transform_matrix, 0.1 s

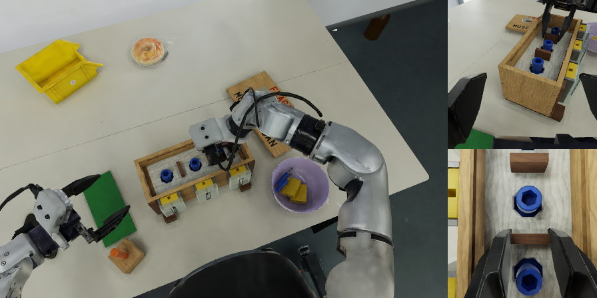R 330 -47 106, -2 57 -82, 100 7 2, 32. L 292 154 173, 43 -86 -27, -89 -45 1, 82. Camera 82 8 688, 40 -14 -91, -34 -94 0
right matrix: -0.070 0.997 -0.019 0.330 0.817 0.068 0.573 -0.047 0.572 0.024 -0.820 0.106; gripper: 0.032
left matrix: 0.128 -0.893 0.432 0.292 -0.240 -0.451 -0.860 0.154 0.962 0.006 -0.272 0.173; gripper: 0.082

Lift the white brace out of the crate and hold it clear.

right matrix: -0.060 0.998 -0.025 0.329 0.823 0.063 0.565 -0.049 0.565 0.013 -0.825 0.110; gripper: 0.000
left matrix: 0.128 -0.893 0.432 0.292 -0.240 -0.450 -0.860 0.154 0.962 0.006 -0.272 0.173
